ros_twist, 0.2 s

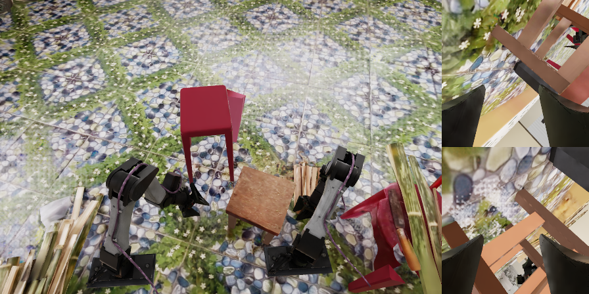R 208 -395 105, -54 44 -72, -75 14 65, 73. L 240 40 167, 9 -72 -68, 35 -62 70, 70. Camera -153 -43 1234, 56 -2 -83, -5 -100 -2

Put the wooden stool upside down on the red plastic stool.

right_twist: {linear: {x: -0.062, y: 0.088, z: -0.007}, angular: {x: 0.31, y: 0.62, z: -0.94}}
right_gripper: {position: 0.073}
left_twist: {linear: {x: 0.029, y: -0.134, z: -0.112}, angular: {x: -0.45, y: -0.24, z: -0.12}}
left_gripper: {position: 0.070}
